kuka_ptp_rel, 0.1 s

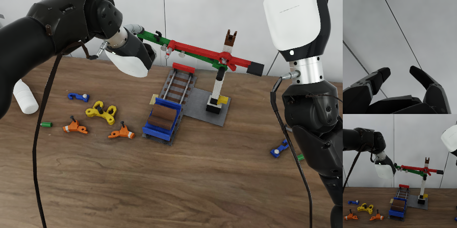R joints -51 -37 27 0 -114 8 14, 628 -240 435, 84 -55 -1, 48 73 48, 31, tips -9 129 179, -6 181 173, -12 129 110, -34 125 105, -51 127 109. L joints -108 22 -131 45 118 0 58, 648 88 261, 98 -12 -16, -14 15 -98, 12, tips 50 143 167, 47 175 162, 41 132 105, 62 128 97, 78 128 96. Camera 170 -50 759, 46 6 -88, 12 -99 -1

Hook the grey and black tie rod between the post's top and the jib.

R: PTP_REL {A1 0.67, A2 0.83, A3 -2.24, A4 -0.13, A5 -0.14, A6 -1.37, A7 0.20}
R: GRIP(29.3)
L: GRIP(0.0)
